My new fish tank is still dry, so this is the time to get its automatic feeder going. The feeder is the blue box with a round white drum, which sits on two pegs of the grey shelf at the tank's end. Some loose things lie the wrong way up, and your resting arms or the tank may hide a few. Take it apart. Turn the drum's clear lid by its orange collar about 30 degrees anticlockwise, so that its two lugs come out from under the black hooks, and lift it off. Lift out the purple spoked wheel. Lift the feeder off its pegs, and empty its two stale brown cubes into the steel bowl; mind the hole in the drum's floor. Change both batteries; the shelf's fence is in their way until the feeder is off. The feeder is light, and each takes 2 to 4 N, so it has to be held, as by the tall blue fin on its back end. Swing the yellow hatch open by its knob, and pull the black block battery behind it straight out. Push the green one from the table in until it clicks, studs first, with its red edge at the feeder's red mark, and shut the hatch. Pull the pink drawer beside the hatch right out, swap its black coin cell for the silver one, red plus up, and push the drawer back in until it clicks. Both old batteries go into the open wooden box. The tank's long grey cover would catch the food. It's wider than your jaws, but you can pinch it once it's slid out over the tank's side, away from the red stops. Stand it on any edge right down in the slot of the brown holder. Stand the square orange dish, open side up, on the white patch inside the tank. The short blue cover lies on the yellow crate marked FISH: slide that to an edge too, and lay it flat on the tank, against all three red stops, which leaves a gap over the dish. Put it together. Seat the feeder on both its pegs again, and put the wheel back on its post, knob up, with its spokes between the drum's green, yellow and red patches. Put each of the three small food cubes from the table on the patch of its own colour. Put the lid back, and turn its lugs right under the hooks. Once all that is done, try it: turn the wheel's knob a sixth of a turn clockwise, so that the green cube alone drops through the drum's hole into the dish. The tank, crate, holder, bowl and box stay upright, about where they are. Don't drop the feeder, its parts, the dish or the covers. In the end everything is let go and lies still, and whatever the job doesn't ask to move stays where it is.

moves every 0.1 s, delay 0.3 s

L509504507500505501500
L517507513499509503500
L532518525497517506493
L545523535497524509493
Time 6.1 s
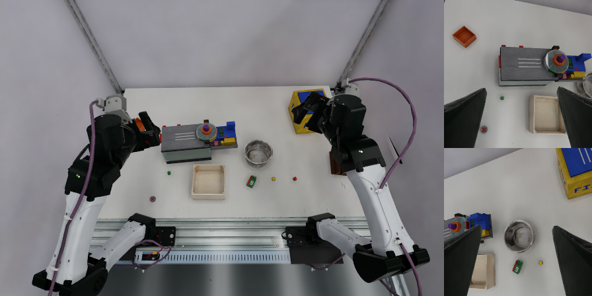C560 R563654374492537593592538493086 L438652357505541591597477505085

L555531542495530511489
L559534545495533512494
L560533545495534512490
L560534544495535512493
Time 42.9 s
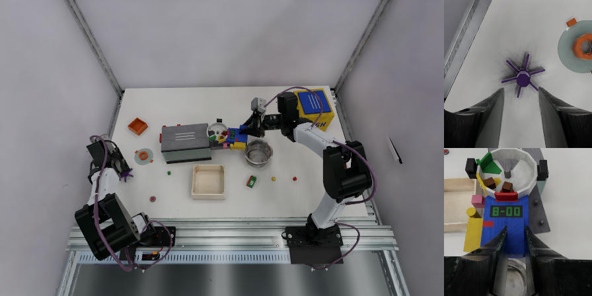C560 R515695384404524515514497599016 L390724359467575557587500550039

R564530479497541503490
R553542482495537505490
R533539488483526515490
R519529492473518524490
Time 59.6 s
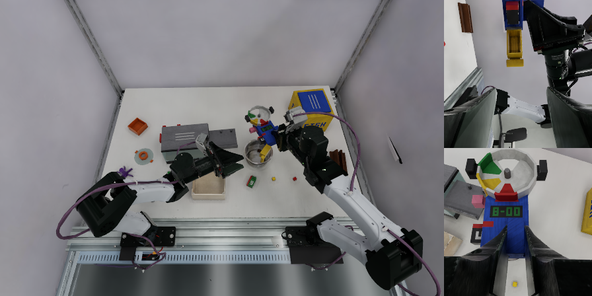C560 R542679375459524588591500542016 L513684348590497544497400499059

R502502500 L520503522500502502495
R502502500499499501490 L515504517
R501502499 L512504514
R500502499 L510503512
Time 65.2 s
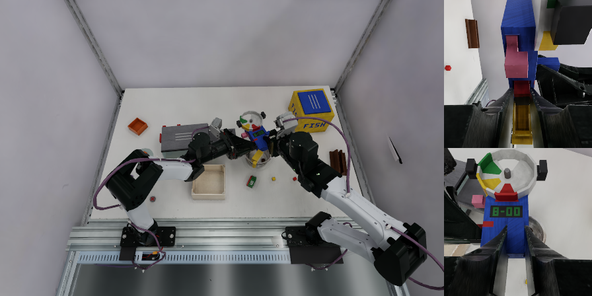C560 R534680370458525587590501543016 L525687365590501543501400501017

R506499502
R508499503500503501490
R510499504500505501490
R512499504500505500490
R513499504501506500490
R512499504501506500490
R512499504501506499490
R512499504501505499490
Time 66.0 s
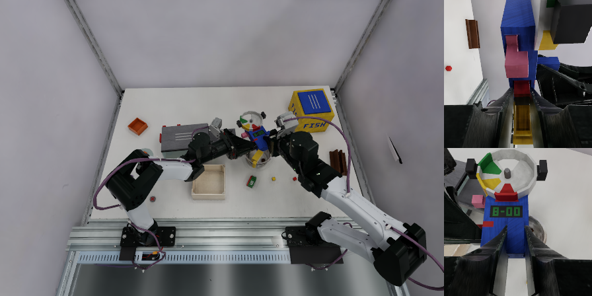C560 R535681371458525587590503543016 L525687365590501543501400500017

R512499504501505499490
R512499504501505499490
R512499504501505499490
R510499503501505499490
R505500502501503499490
R498500499
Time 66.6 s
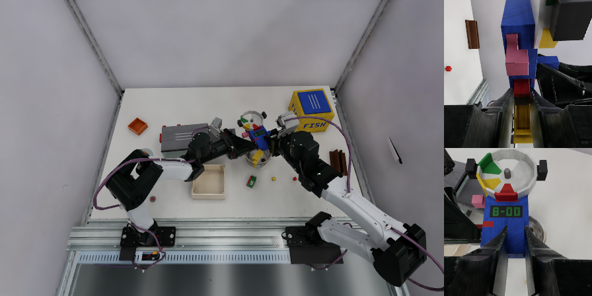C560 R536680371459525588591503541016 L525687365590501544501400500017

R494501498
R494501498500497500490
R494501498
R495501498
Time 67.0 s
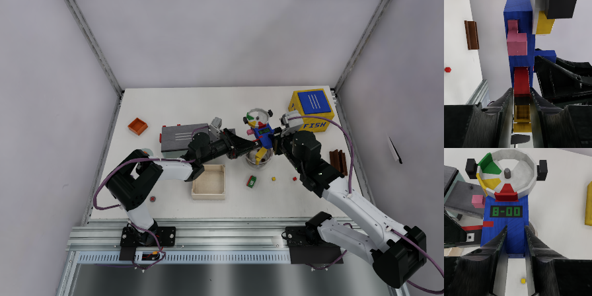C560 R539680372465525590594502535016 L525686365590500544501400499017

R495501499
R496501499
R496501499
R496501499
R497501499
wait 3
R502500502500496500490
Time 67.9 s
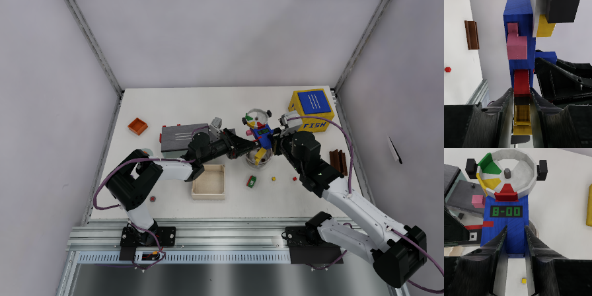C560 R539680372464525590593502537016 L525687365590501544501400499017

R505500504500493500490
R511500507500492500490
R518500510501493500490
R524500512501495499490
R527500513501497499490
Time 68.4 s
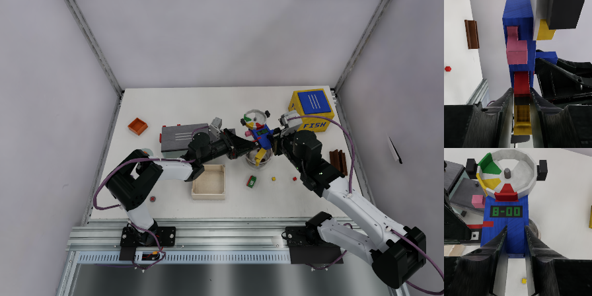C560 R539680372460525588591502541016 L525687365590501543501400499017

R517501508 L500498500
R507502504 L500498500
R498502500500497499490 L489504494500501502490
R497501500 L479510487499502505490
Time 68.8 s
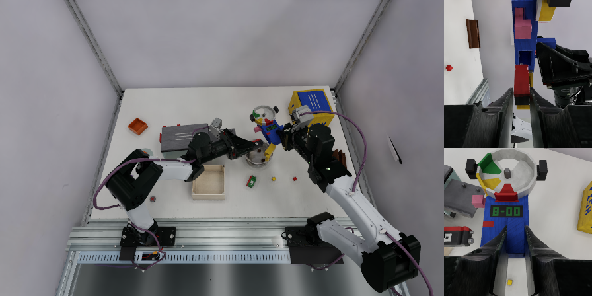C560 R548680377460524588591502541016 L525687365590502543502400500016

L467522482501505516490
L459533481503506526490
L456537482507508534490
L455546480509510540490
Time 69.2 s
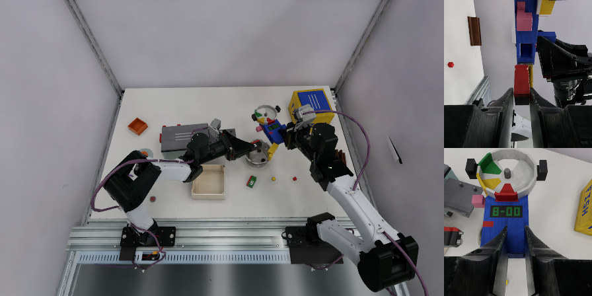C560 R549680377458524588590501543016 L522688363591504542504400501016

L453553479510511544490
L451554480511512547490
L447548483514513549490
L442544485516513551490
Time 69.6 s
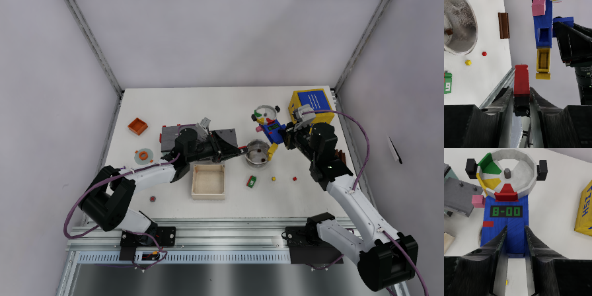C560 R548680377458525587590501543016 L510692360588524540529405493016

L439542489518512552490
L437542491519511553490
L443541494519511549490
L449539496518511545490
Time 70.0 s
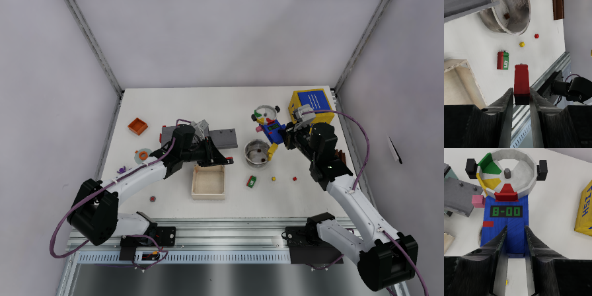C560 R548680377458525587590501543016 L497702356576553537563426476016

L467536499515509533490
L480535503511507523490
L489538504506504514490
L495541505503502509490
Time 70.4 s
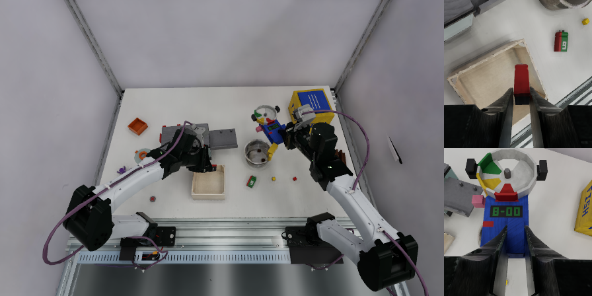C560 R548680377458525587590501543016 L484712354553574542583463459016

L498538505502502506490
L500533504501501505490
L500524503501501504490
L499521501501501504490
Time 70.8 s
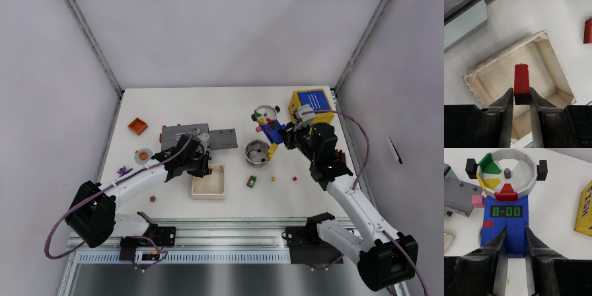C560 R548680377458525587590501543016 L481720354545578543586476454016

L497518500500501504490
L496516498500501504490
L496513499500501504490
L496513498500501503490
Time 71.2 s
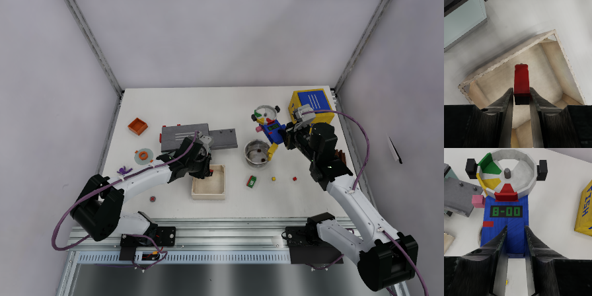C560 R548680377458525587590501543016 L482725355544578543586477454016

L496513498500501504490
L496513498500501504490
L496511498500501504490
L498507499
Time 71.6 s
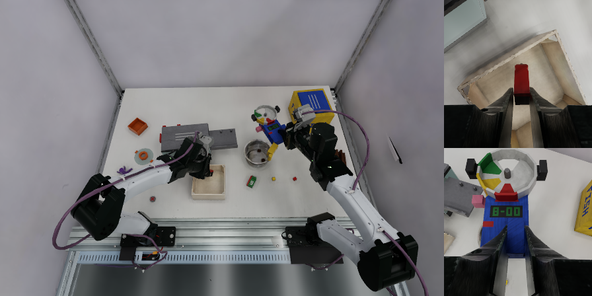C560 R548680377458525587590501543016 L482726355545578543586477454016

L499503500
hold
hold
hold
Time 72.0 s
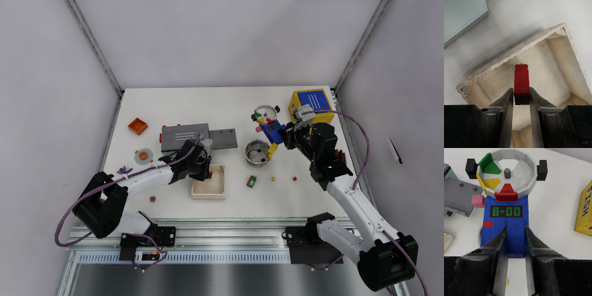C560 R548680377458525587590501543016 L481729354542580543586480453016

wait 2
L500500499499499500520
L500500499499499500520
L500500499499499499518
hold
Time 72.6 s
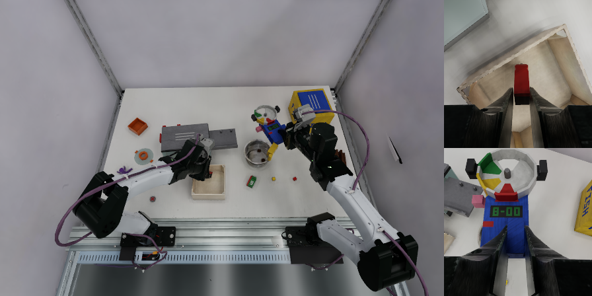C560 R548680377458525587590501543016 L481729355542580543586480453017

hold
hold
hold
L494492494498499501500
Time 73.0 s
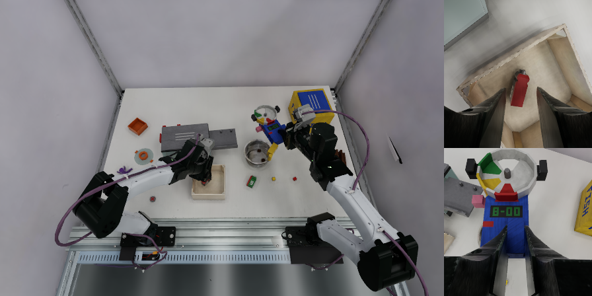C560 R548680377458525587590501543016 L481729355542580543586480453035

L490484489496499503500
L492463493501497501500
L498442501508495499500
L523438509522493493500
L544447510531491489500
L560468502532490489500
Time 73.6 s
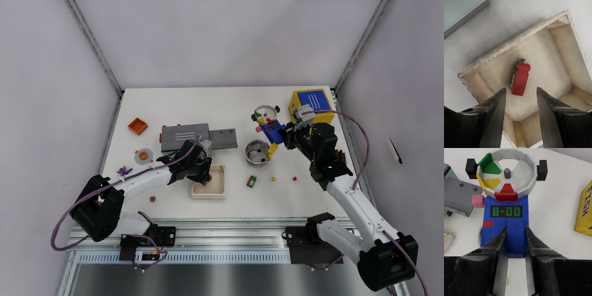C560 R548680377458525587590501543016 L479726352540581542587481454035

L566479502532488488500
L569482504531486487500
L571481505531485485500
L563488505529486484505
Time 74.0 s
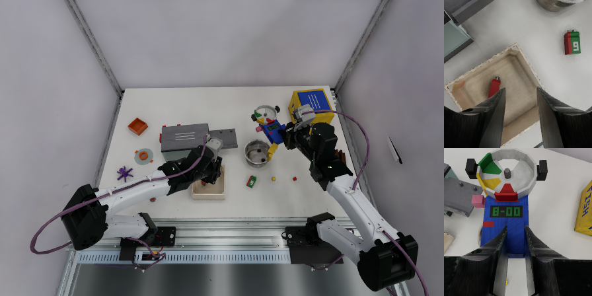C560 R548680377458525587590501543016 L493713349547565560585487449035

L557492506528488483505
L545498508523490484506
L535505508519492486500
L521509508514494491500
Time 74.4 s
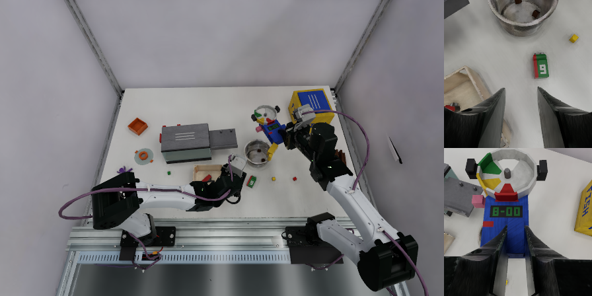C560 R548680377458525587590501543016 L514719345547547575586496449037

L513512507510496494500
L506509507507497496500
L502507506505498498500
L500504504504498499500
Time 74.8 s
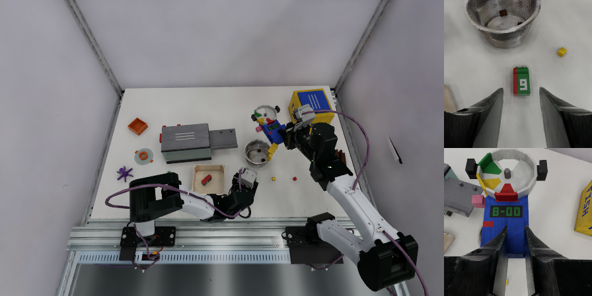C560 R548680377458525587590501543016 L524727345547533582587497452041

L499503504503498500500
L498501504503498500500
L498500503502498501500
L498498503502498501500
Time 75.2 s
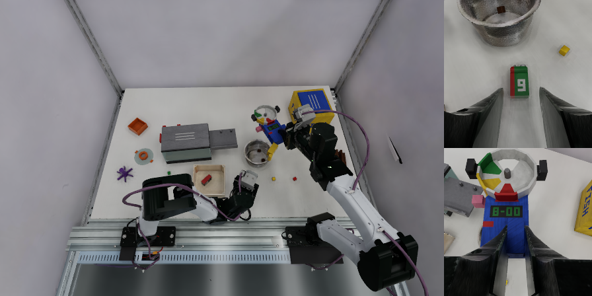C560 R548680377458525587590501543016 L525731346547530583588497452041

L498498503502498501500
L498497503502498501500
L498498503502498501500
L498498503502498501500
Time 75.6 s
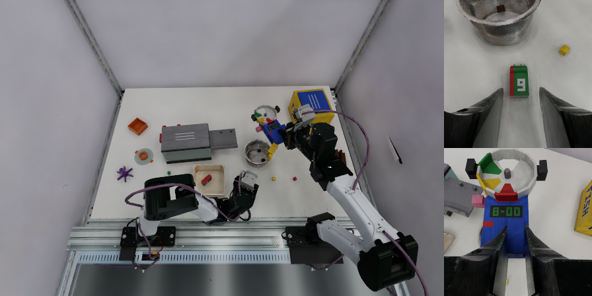C560 R548680377458525587590501543016 L525732346547529583588497452041

L499498503
L500498502
hold
hold
L502499500
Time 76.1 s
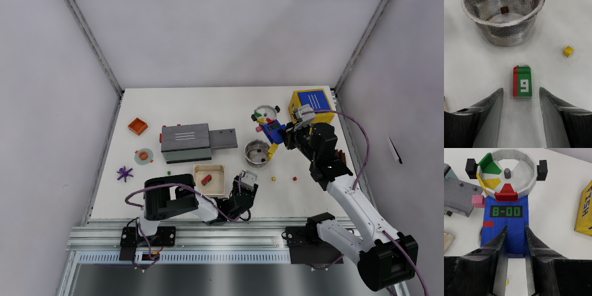C560 R548680377458525587590501543016 L524732347545529585589498454041

L502499500
L502499500
L502498500
L502498500
L502498500
L501499499
L501500497
L500501496
L500502495
L500503496
L499503497
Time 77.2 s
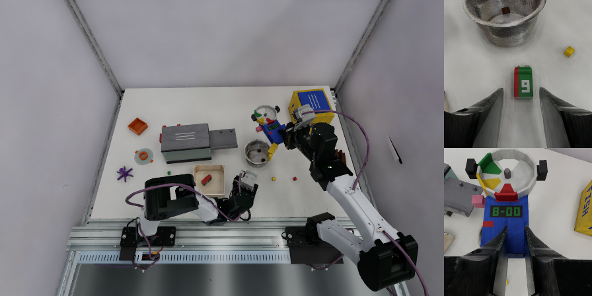C560 R548680377458525587590501543016 L524731347545528585589499454041

L498503498
L498502498
L499502498
L498502498
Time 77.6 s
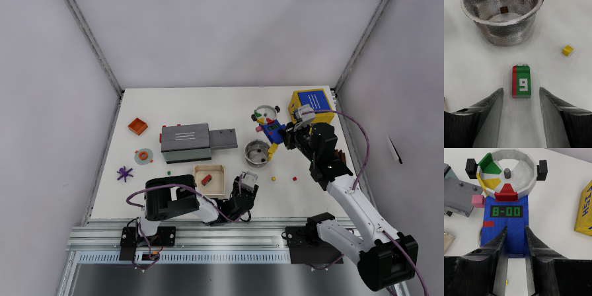C560 R548680377458525587590501543016 L525732346545528585589499454041

L498502498
L498502499
L498502499
L498502500
L498502500
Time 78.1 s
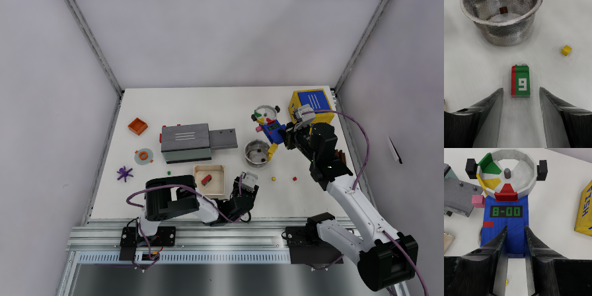C560 R548680377458525587590501543016 L525732346545528585588499453041

L498502500
L498502500
L498502500
hold
hold
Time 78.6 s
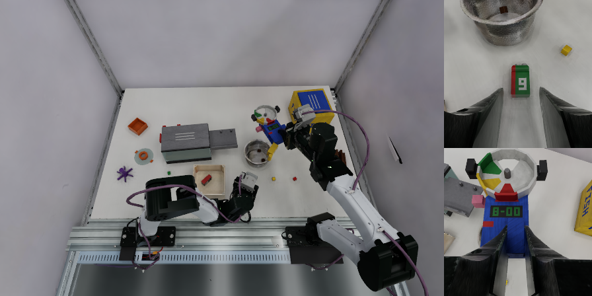C560 R548680377458525587590501543016 L525732346545528585589498454041

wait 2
L503504502500501499500
L505508504
L505509505
L506508504
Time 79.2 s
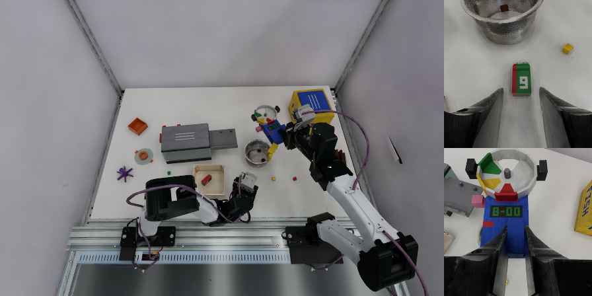C560 R548680377458525587590501543016 L524732346545528585589498454041

L507504505501502498500
L507503505501502498500
L507501505
L506501505
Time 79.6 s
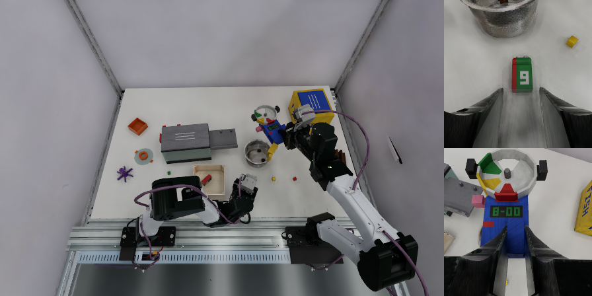C560 R548680377458525587590501543016 L524736346545529585589499454041

L506501506
L505501506
L505500505
L504500503
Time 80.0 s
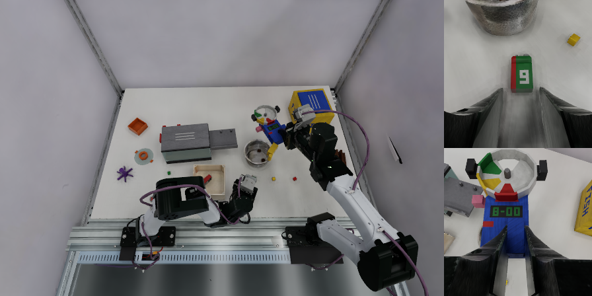C560 R548680377458525587590501543016 L525738346545528585589498454041

L504500503500502502500
L504500503500502502500
L504500503500502502500
L503500503
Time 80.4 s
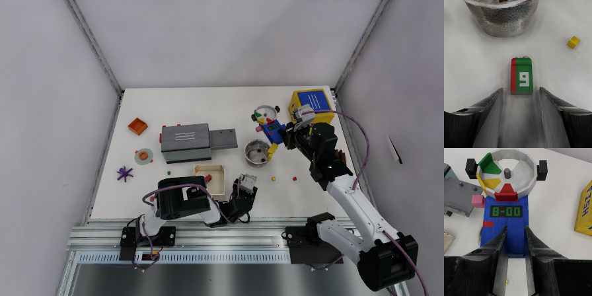C560 R548680377458525587590501543016 L525738347545527585589497454041

L503500502
L503500500
L502500499
hold
hold
